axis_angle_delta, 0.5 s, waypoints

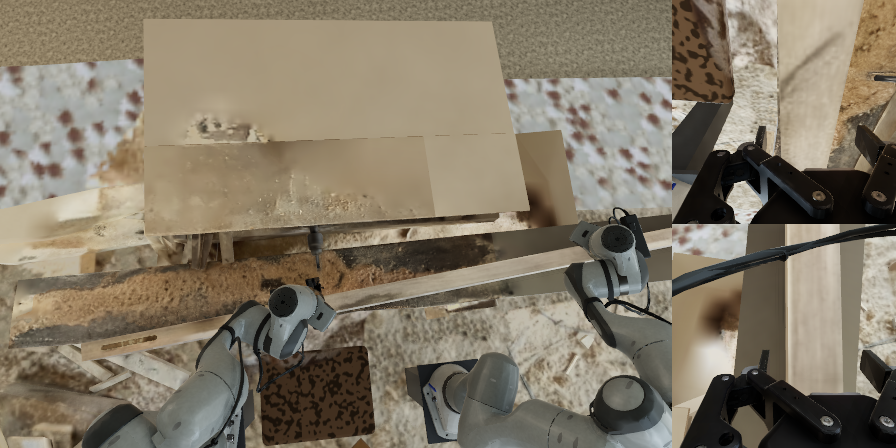R 370 -863 156, 3 -40 -92, -100 -7 0, 88. L 298 -3 158, 2 -25 -97, 100 7 1, 87. Camera 222 -21 1489, 23 -3 -97, -11 -99 1

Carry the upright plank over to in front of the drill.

right position: 0.2 -1.6 -1.5; rotation: -0.84 -0.15 0.52 1.0; gripper: 6.8
left position: -0.2 -1.7 -1.6; rotation: 0.43 0.34 0.84 0.5; gripper: 6.8
